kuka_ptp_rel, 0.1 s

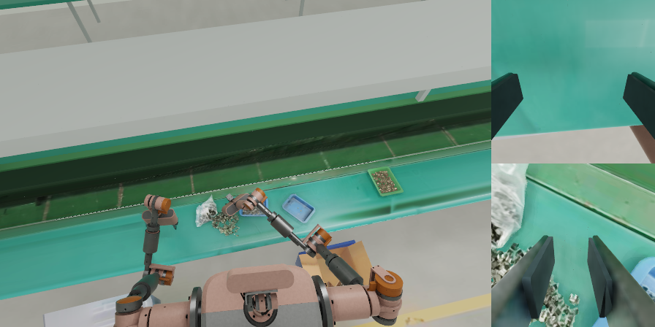R joints 145 -106 -130 -56 20 73 10, 563 89 55, 46 33 -83, 57 -82 -1, 25. L joints -114 -85 104 -109 -13 132 -19, 446 409 87, -2 0 -100, -1 -100 0, 78. Camera -81 31 1386, 56 -3 -83, -9 -100 -2

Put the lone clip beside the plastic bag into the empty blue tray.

R: PTP_REL {A1 0.99, A2 -0.21, A3 -1.63, A4 1.20, A5 1.30, A6 -1.19, A7 0.95}
R: GRIP(24.1)
